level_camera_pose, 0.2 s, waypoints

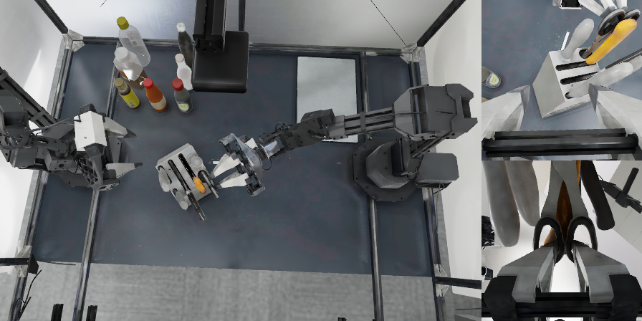R -66 759 153, -85 2 -52, 48 43 -76, 16. L -232 680 206, 69 69 22, 27 5 -96, 61. Camera 1037, 0 96 26, 100 0 0
R484690288415502448548543424016 L442670301569569522527505404061

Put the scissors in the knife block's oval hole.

R482695291415501448548543423000 L442670301569569522527504404062
